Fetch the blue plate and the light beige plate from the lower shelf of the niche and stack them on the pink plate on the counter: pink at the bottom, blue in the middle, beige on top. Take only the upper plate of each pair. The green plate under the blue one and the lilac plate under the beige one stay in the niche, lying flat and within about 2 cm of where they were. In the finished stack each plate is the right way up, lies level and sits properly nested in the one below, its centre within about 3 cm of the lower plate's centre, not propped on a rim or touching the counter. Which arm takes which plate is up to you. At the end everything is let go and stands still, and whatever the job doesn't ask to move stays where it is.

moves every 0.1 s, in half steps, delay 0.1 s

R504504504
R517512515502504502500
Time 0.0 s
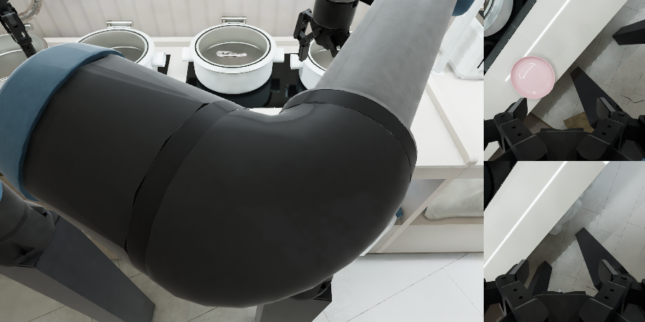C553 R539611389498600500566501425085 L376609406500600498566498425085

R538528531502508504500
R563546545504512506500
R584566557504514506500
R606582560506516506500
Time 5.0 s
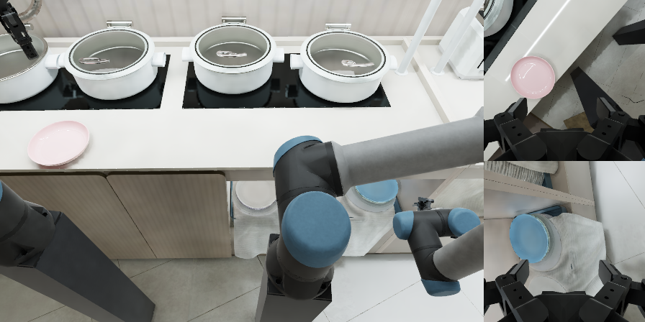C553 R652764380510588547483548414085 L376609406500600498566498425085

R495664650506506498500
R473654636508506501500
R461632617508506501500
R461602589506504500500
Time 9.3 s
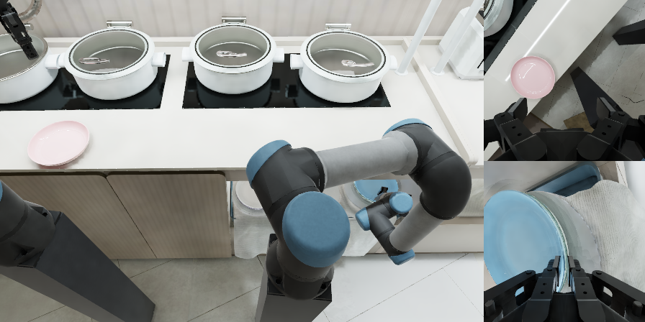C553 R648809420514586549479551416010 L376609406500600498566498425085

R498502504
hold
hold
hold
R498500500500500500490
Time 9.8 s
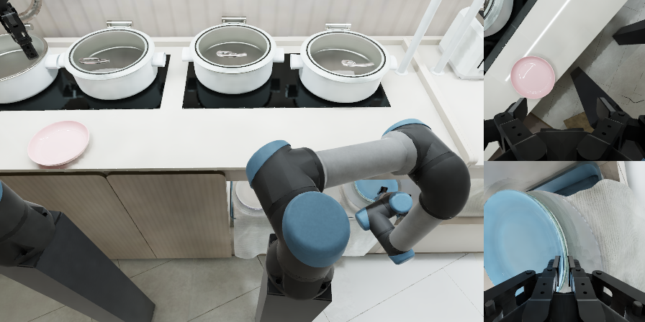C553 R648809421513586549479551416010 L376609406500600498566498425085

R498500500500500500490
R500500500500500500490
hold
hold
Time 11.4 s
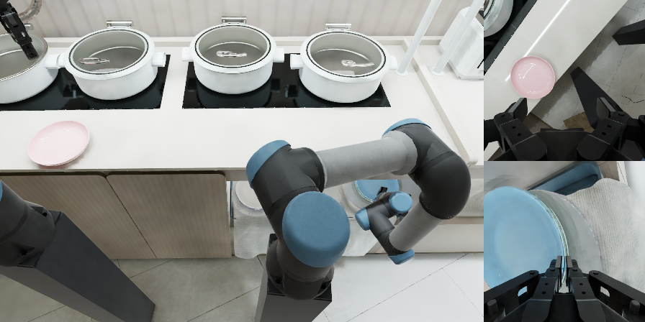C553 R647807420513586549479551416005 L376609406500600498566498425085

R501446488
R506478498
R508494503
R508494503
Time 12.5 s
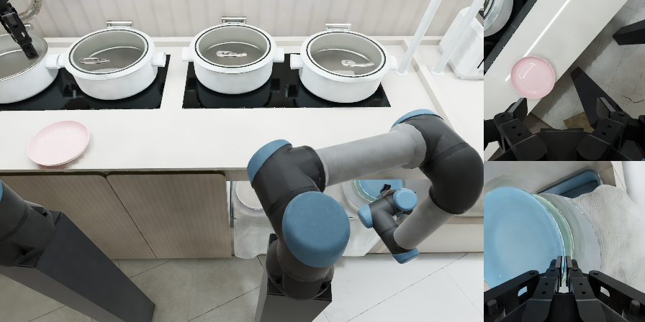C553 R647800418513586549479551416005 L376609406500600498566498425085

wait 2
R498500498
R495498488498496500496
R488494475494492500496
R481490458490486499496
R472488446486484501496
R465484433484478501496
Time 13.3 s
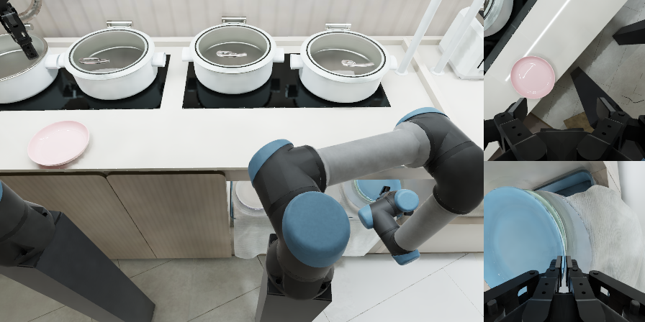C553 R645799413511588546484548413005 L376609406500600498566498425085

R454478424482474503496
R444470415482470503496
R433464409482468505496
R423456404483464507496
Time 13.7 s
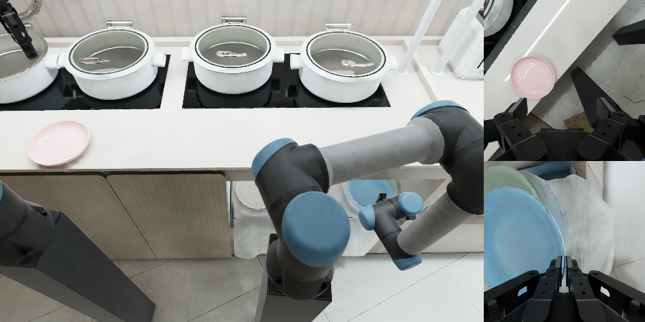C553 R636794399503593538499538407005 L376609406500600498566498425085

R409450401485460509496
R397442400487458511496
R387434401489456513496
R379426404491456515496
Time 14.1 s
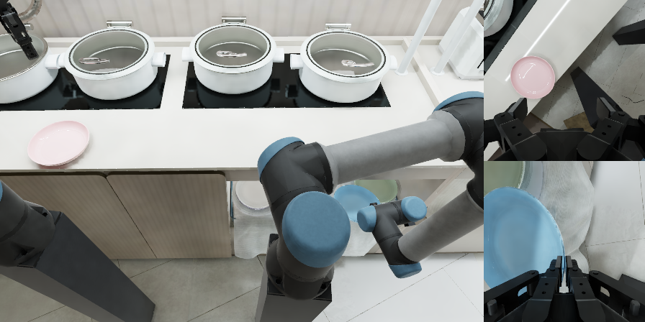C553 R617783380487595527523529407005 L376609406500600498566498425085

R373420410495454518496
R366414416499454518496
R361410423500454520496
R361406429504456520496
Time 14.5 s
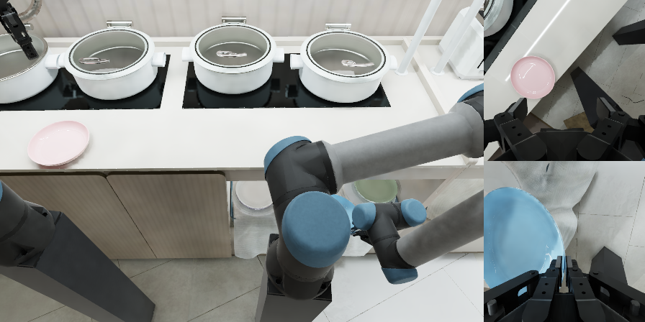C553 R594768364470593519545532417005 L376609406500600498566498425085

R362406437506458521496
R368406446510462521496
R373410456511464519496
R382414463513468519496
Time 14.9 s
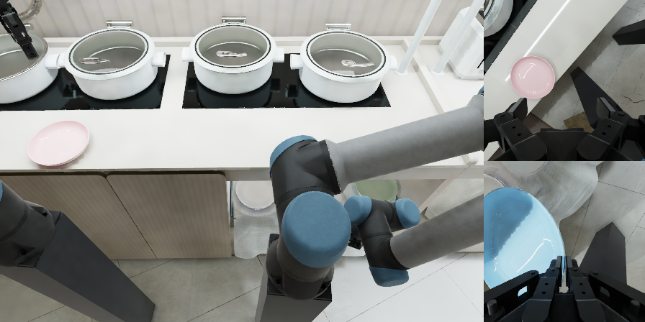C553 R570751354454588515560543432005 L376609406500600498566498425085

R394422470513472517496
R409430477511476515496
R427442482509480511496
R445458488507486509496
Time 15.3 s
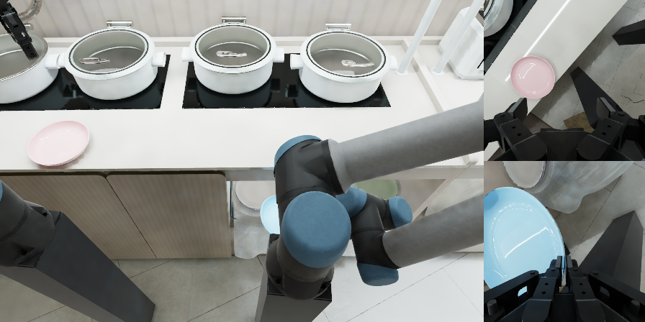C553 R553738350444582513565553446005 L376609406500600498566498425085

R467474491506492506496
R482488497
R494496498
R496500500
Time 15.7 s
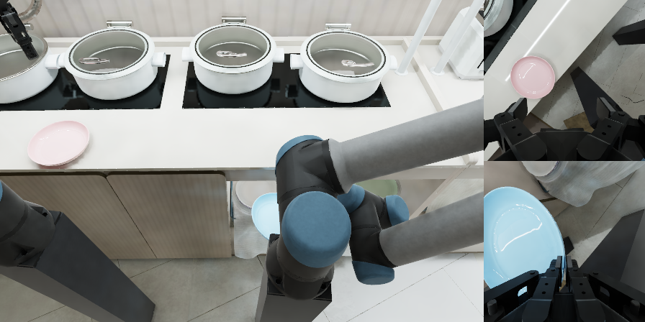C553 R549735349442580513566556449005 L376609406500600498566498425085

R496500498
R496500500
hold
R496500500
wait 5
R498498500500498500496
R496492504498494498496
R495484510498486498496
R493472517496478496496
R492462525498470494496
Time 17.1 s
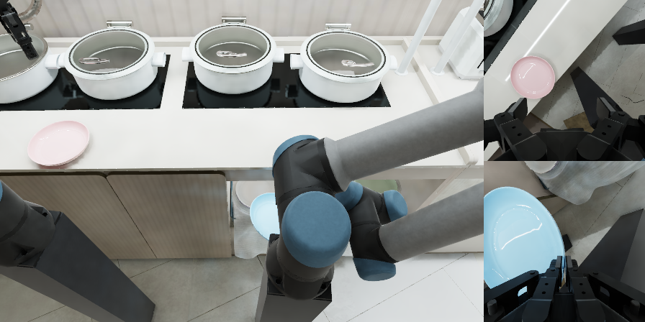C553 R548732350442581508570555454005 L376609406500600498566498425085

R485452533497466492496
R477444538499460490496
R465436541497458490496
R455430543499454488496
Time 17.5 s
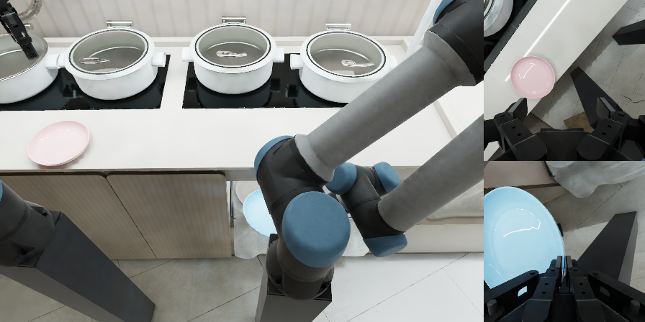C553 R545724356445584495580551468005 L376609406500600498566498425085

R439424541499452488496
R427420537503450486496
R416418528503450488496
R408418517505450488496
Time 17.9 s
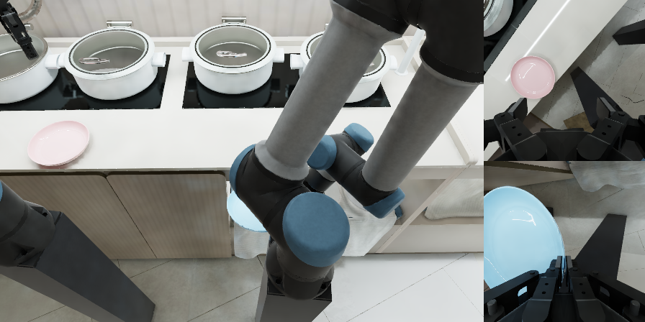C553 R531708363457588479590543498005 L376609406500600498566498425085

R403420507505452490496
R404424495507454490496
R409430483507458490496
R418438476507462492496
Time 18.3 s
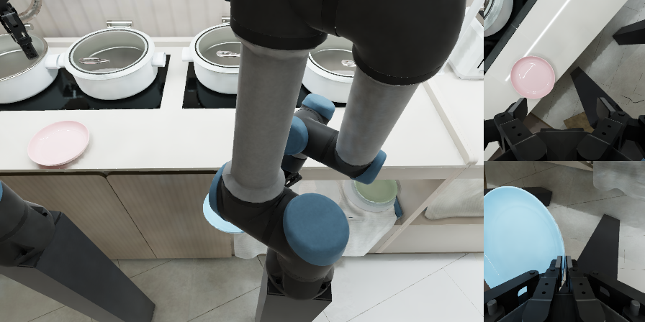C553 R514695362470591471589538526005 L376609406500600498566498425085

R428448470506468494496
R440458469504474496496
R456468475504480496496
R473480484502488498496
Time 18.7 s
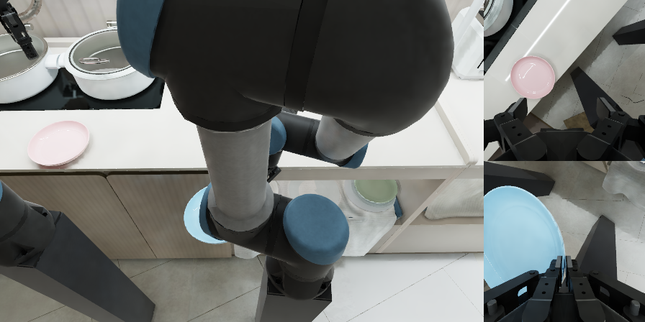C553 R502687357478592469584534542005 L376609406500600498566498425085

R490490495
R498496502
hold
hold
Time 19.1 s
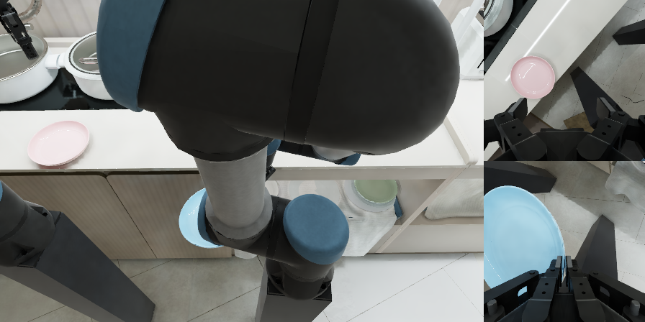C553 R501685356479593469583534544005 L376609406500600498566498425085

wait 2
R499498510
R496492530502502498496
R489486561504504496496
R479478595506508494496
R462474623508510495496
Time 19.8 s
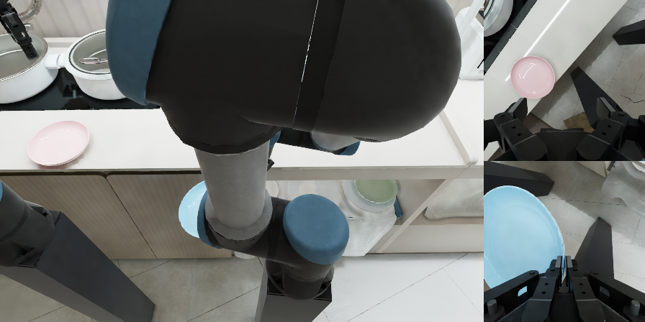C553 R499683365480594471585531543005 L376609406500600498566498425085

R441472648510512495496
R415476666512512497496
R384480676512512499496
R352484675512514503496
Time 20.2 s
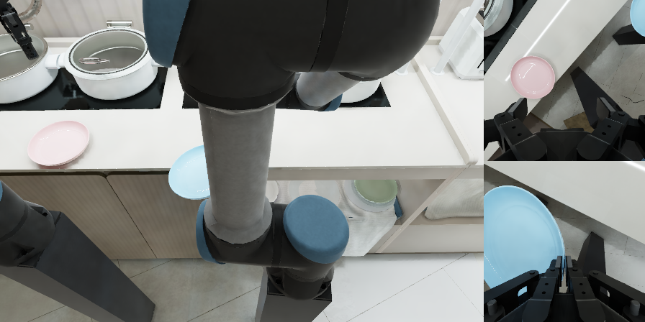C553 R486678394481596480589526538005 L376609406500600498566498425085

R319492667512514505496
R290500650510514507496
R263510628507514509496
R244518599505514512496
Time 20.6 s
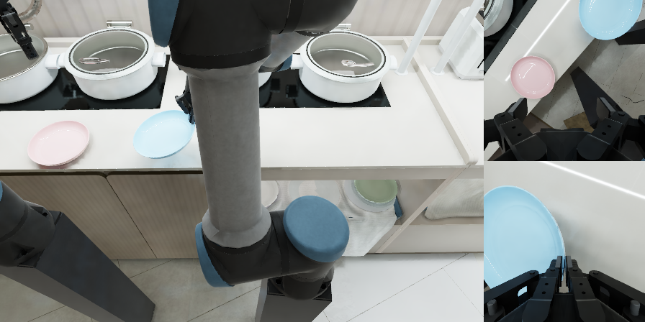C553 R450677422476596488591527532005 L376609406500600498566498425085

R236526568503512514496
R236532536501510514496
R249534509499510514496
R269536484497508514496
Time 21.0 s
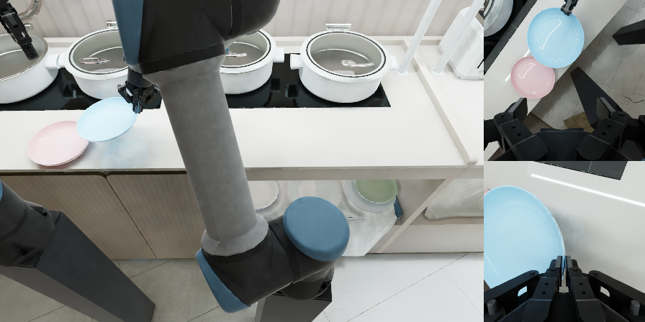C553 R402682431466594491590535526005 L376609406500600498566498425085

R300534469495506512496
R336532463495504510496
R378526465495504508496
R426518476498502506496
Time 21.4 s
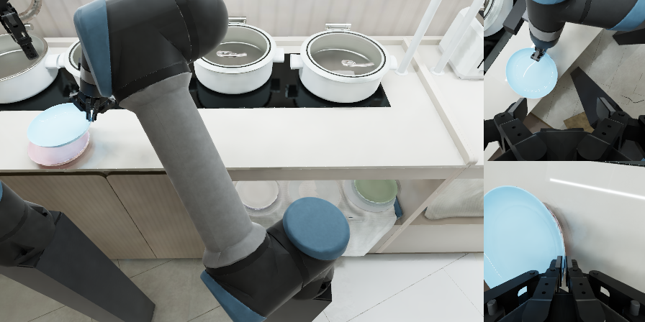C553 R371686425460591490588541522005 L376609406500600498566498425085

R467510487
R492506497
R498506500
R500506500
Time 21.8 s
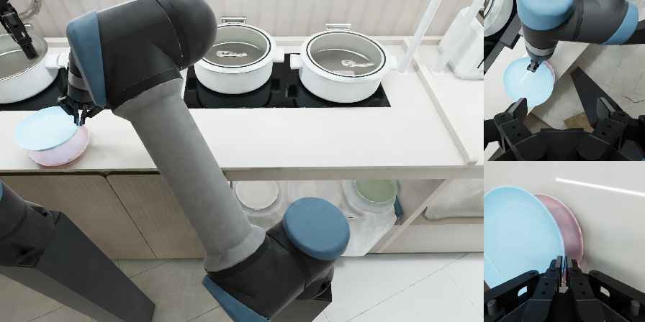C553 R367688424459591490588542522005 L376609406500600498566498425085

R500506500
R500504500
R500504500
R500504500
R500504500
R500504500
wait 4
R500530502502500500496
R502582502506500500496
R506604500508500501496
R506570498
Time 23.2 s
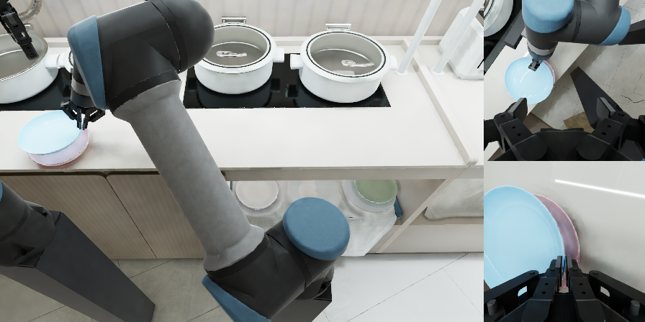C553 R367698424458591493588542523005 L376609406500600498566498425085

R504524498
R502504498
R502504496
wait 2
R502502498500500500540
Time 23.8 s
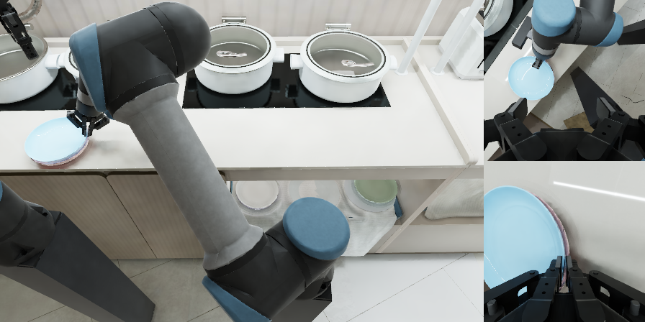C553 R367701424458591493588542523005 L376609406500600498566498425085

R502502498500500500540
R500500498500500500540
R502500498500500500540
R504492500500500500540
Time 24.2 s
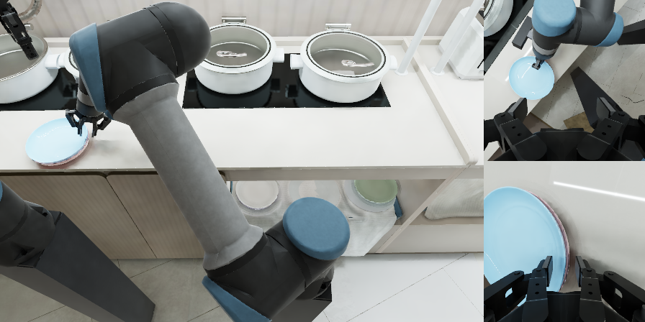C553 R367701424458590493588542523042 L376609406500600498566498425085

R508486501500500500540
R512474501500500500531
R516470501500500500518
R516466503500500500506
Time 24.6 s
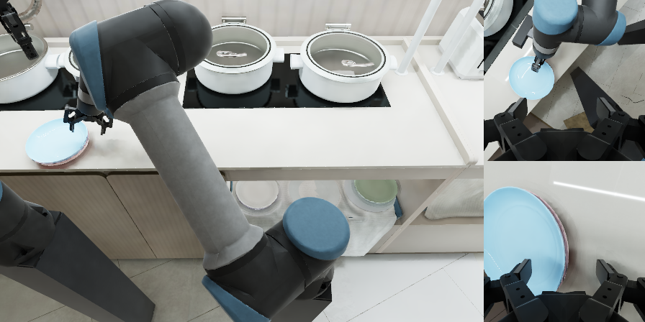C553 R369699424458591493588542523085 L376609406500600498566498425085

R510476503
R504486500
R502492500
R502494500
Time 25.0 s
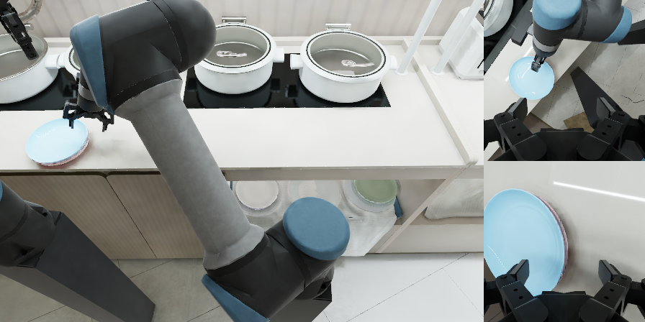C553 R370696424458591493588542523085 L376609406500600498566498425085

R502494500
R500494500
R500494500
R500494500
R502494500
R502494500
R500496500
R500496500
R500496500
R500496500
R500496500
R500496500
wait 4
R524490506498502498500
R585468521497510492500
R668438535491520483500
R742416531488530477500
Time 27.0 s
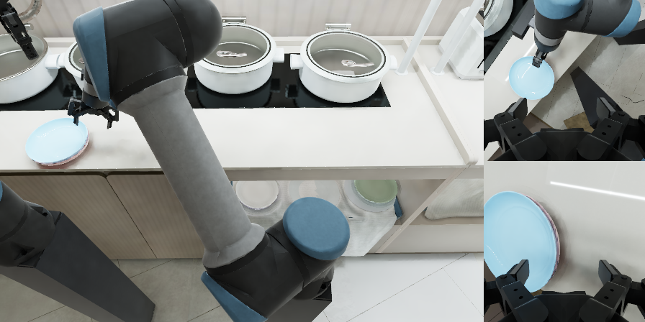C553 R378692426461592493590540520085 L376609406500600498566498425085

R785410504484534475500
R791414470482534475500
R763430440482532479500
R710450432483526483500
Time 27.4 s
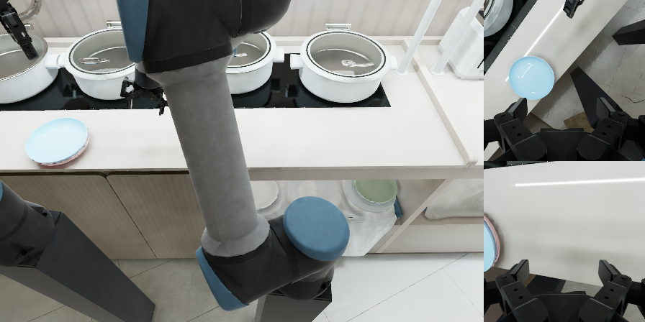C553 R433675424475596489597525494085 L376609406500600498566498425085

R635474444489518489500
R560490473494506494500
R515500493
hold
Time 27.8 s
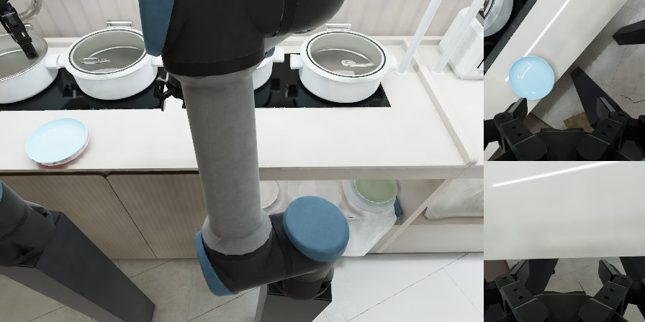C553 R450672417478597486597520486085 L376609406500600498566498425085

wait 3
R508502505500502500500
R525498514500504502500
R554492526500508502500
R583486538502512502500
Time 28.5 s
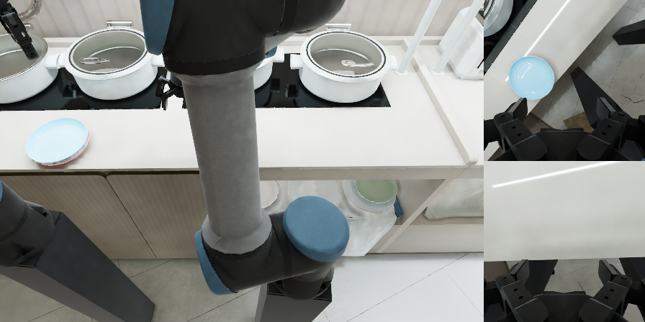C553 R454671419478597487597520484085 L376609406500600498566498425085

R613480547502516502500
R641476551502518502500
R667472549502520504500
R687470540504524504500
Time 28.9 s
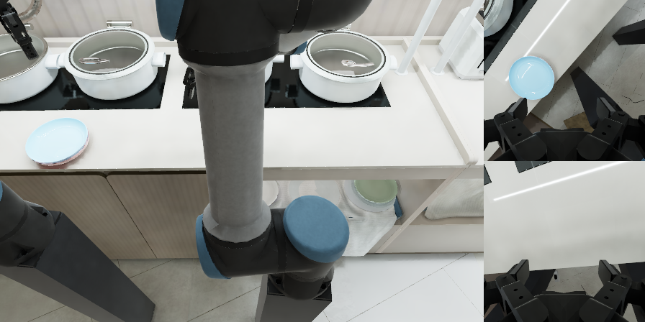C553 R477667428475596490594522474085 L376609406500600498566498425085

R704468530506526504500
R717466517506528502500
R727466499506530502500
R730466478506532504500
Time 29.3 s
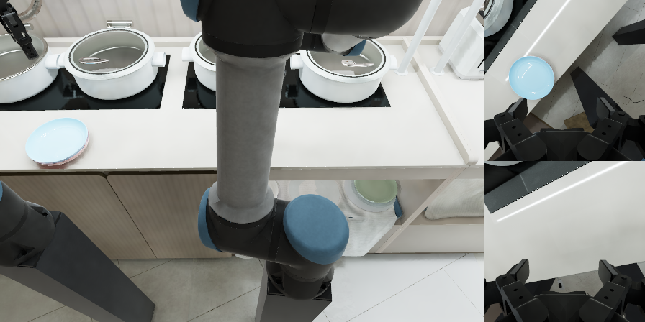C553 R516661432472596498588525459085 L376609406500600498566498425085

R728466457508532505500
R725466437508532503500
R715468418508532501500
R702470401508534501500
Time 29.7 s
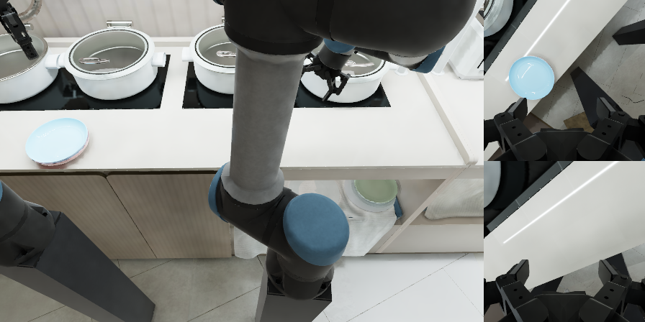C553 R557655423471595508578528444085 L376609406500600498566498425085

R685472388508532501500
R666474380508532499500
R646476375508530499500
R626478373508530499500
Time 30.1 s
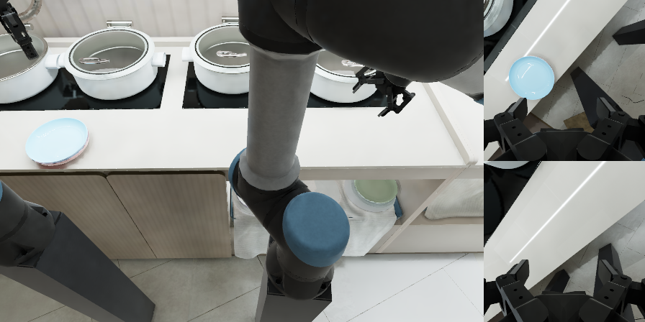C553 R589651402474595519565531431085 L376609406500600498566498425085

R606480376508526499500
R585482382506524498500
R568486395504520496500
R553488408504518498500
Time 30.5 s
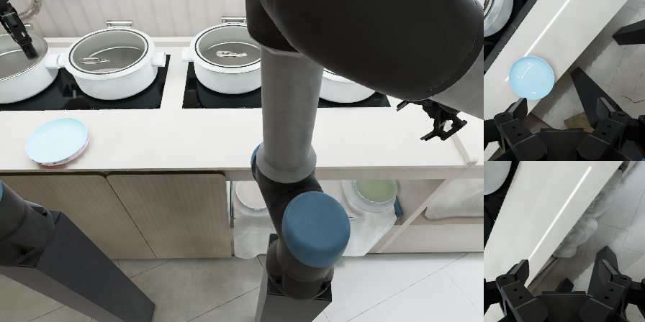C553 R606647380479594526554533423085 L376609406500600498566498425085

R540492425504514498500
R526494444504512498500
R513498467502506498500
R503500486
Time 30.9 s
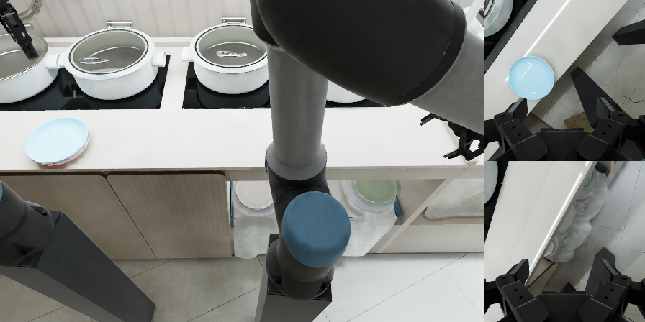C553 R612646369483594529548534419085 L376609406500600498566498425085

hold
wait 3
L508506505
L533522517498504504500
L570548531495508508500
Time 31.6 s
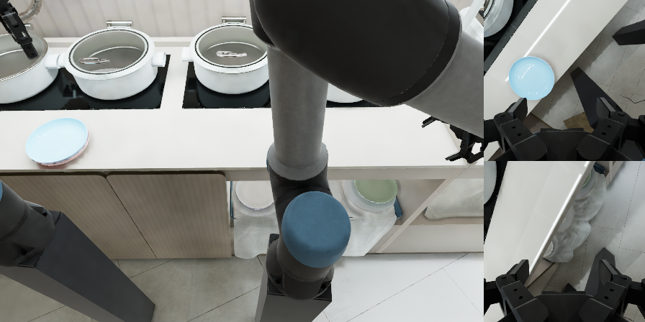C553 R612646369482594529548534420085 L377610407500600498566498425085

L611578543491514511500
L645606541491518513500
L676636530491522517500
L696662505492526521500
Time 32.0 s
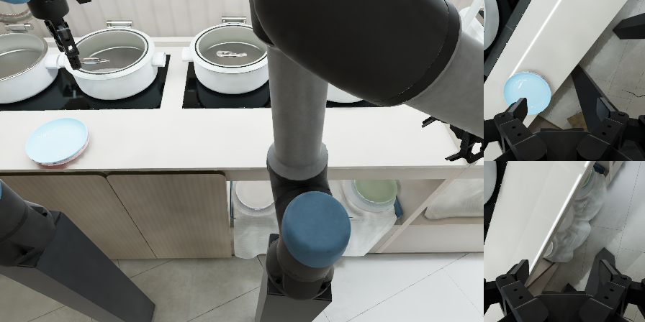C553 R612646369482594530548534420085 L397624413493600494559499419085

L708688476492528525500
L705708440496530530500
L692724406500530530500
L614648428500520520500
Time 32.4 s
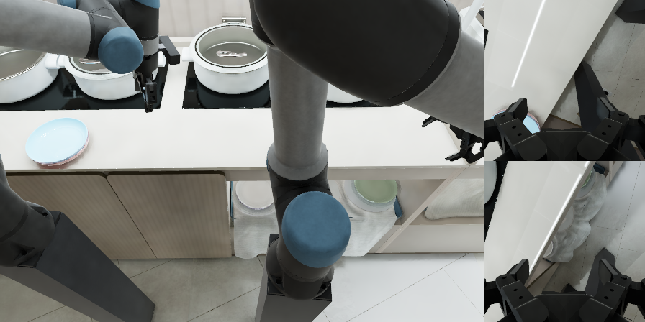C553 R612646369482594530548534420085 L439662406474596494541505409085

L595650411503520518500
L583666390506524521500
L596724343510532527500
L558710346512530525500
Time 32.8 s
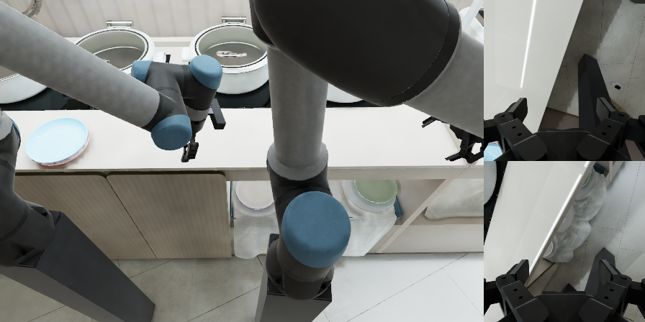C553 R612646369482594530548534420085 L456693386461592502526513404085

L527688358512528521500
L501662378515526517500
L485632403513522513500
L479598428511516511500
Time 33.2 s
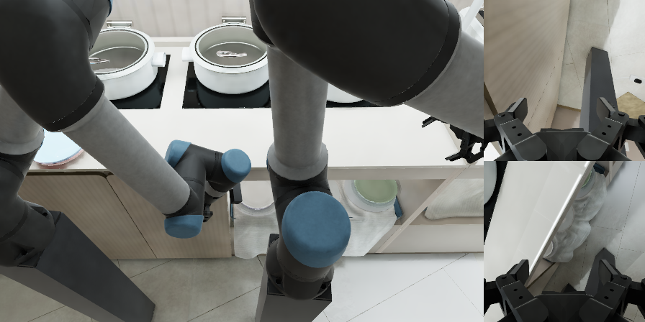C553 R612646369482594530548534420085 L460724363453587516508523403085

L481560456506510506500
L489526481502504504500
L494508496
L498502500
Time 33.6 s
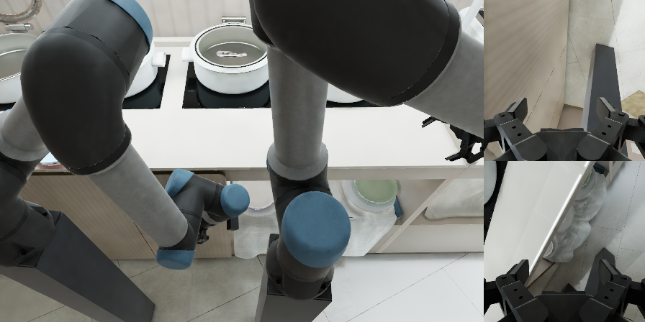C553 R612646369482594530548534420085 L458731358452585520504525403085

hold
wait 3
L510512505500502498500
L547538518501506492500
L597576538501510482500
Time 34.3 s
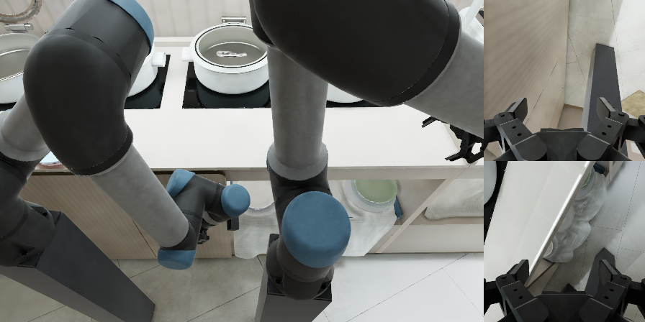C553 R612646369482594530548534420085 L460733358453586521503525403085

L642614559504516474500
L664644581506518468500
L671666601511522467500
L659678619515522465500
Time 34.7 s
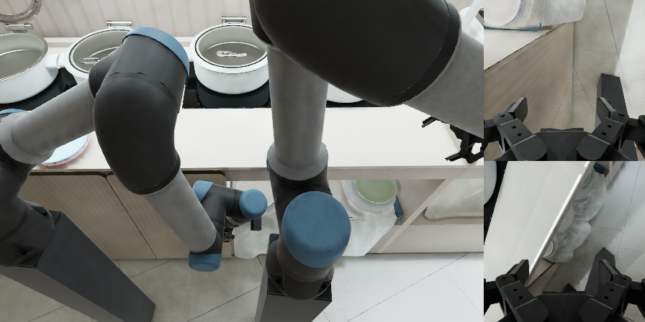C553 R612646369482594530548534420085 L488757371472592528497528404085

L639678627519520465500
L606668631521518467500
L573650624520514471500
L542624608520512477500
